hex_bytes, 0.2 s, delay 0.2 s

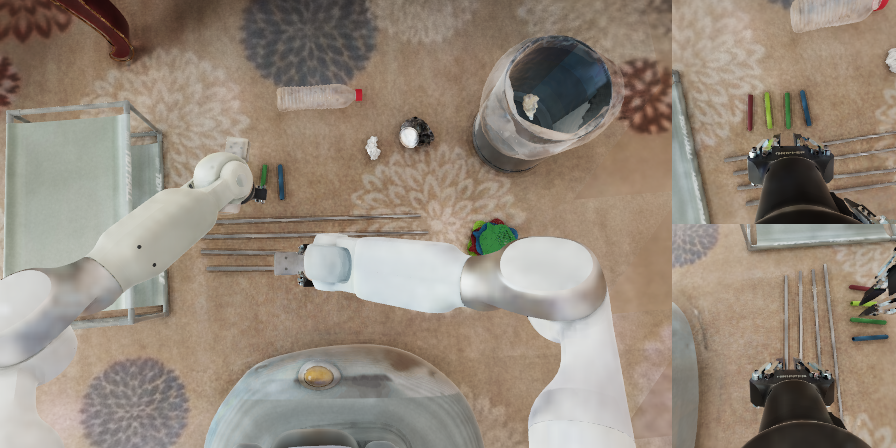R -74 1011 40, -26 97 1, -1 -1 100, 21. L -187 1005 209, 0 99 10, 100 1 -10, 25. Camera 1063, 1 99 14, 100 -1 0

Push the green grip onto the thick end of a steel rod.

7D8801825800800800CD582980782C800800800C30
